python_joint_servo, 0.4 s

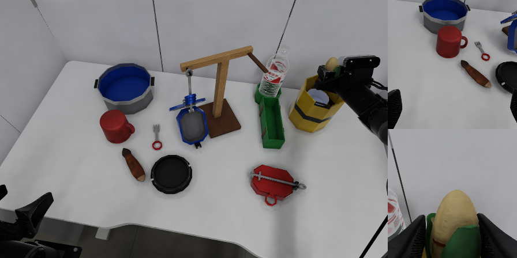R joints -16 121 -83 -63 -29 49, 594 -337 212, 93 25 -29, 26 -96 2, 44. L joints -3 0 -29 -3 65 -6, 101 295 257, 84 -8 -54, -1 -99 14, 100. Camera 20 -46 716, 52 9 -85, 17 -98 0
right.servo_j([-0.287, 2.105, -1.445, -1.102, -0.498, 0.863])
right.gripper.move(0.044)
left.servo_j([-0.056, -0.001, -0.510, -0.050, 1.136, -0.105])
left.gripper.move(0.100)

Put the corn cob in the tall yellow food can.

right.servo_j([-0.307, 2.242, -1.549, -1.060, -0.553, 0.826])
right.gripper.move(0.039)
